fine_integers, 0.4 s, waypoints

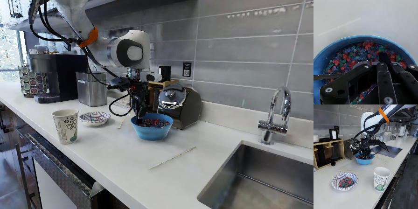R 579 -63 58, 1 0 -100, 54 84 0, 2. Camera 31 -448 308, 85 47 -26, 49 -87 2
57878,-6258,5774,8890,30076,21,249

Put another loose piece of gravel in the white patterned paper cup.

57207,-6355,9693,8901,30099,-53,46
